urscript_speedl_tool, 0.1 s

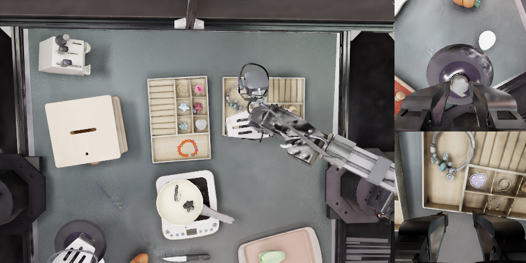R 196 798 -51, 5 99 -9, 99 -3 15, 32. L -215 720 -320, -1 100 0, -57 -1 -82, 25. Camera 868, 7 99 -7, 100 -7 0

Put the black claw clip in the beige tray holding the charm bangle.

speedl(in_tool([-0.097, -0.110, -0.010, -0.04, -0.06, -0.41]), a=5) # right
rq_move(107) # right
speedl(in_tool([0.000, 0.000, 0.000, 0.00, 0.00, 0.00]), a=5) # left
rq_move(255) # left
